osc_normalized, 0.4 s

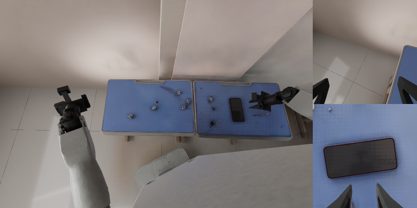R 213 -620 107, 25 30 -92, 82 -56 4, 32. L 606 273 267, 79 6 -60, -4 -99 -14, 89. Base. Head -26 70. Camera 180 29 975, 31 -15 -94, -43 -90 0

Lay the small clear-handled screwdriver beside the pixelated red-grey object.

[-0.243, -0.162, -0.104, -0.032, 0.067, 0.128, 0.28, 0.000, 0.000, 0.000, 0.000, 0.000, 0.000, -0.98, 0.000, 0.000, 0.000, 0.000, 0.000]
